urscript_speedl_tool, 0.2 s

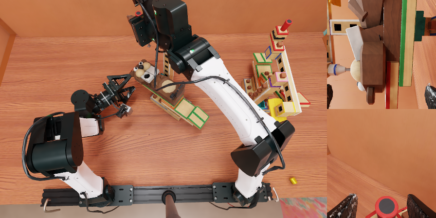R -74 417 436, -57 29 77, 81 0 59, 45. L -129 644 337, 80 0 60, 0 100 -1, 95. Camera 796, 0 94 34, 100 0 0

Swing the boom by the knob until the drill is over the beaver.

speedl(in_tool([-0.003, 0.000, 0.000, 0.00, 0.00, 0.00]), a=5) # right
rq_move(135) # right
speedl(in_tool([0.000, 0.000, 0.000, 0.00, 0.00, 0.00]), a=5) # left
rq_move(0) # left
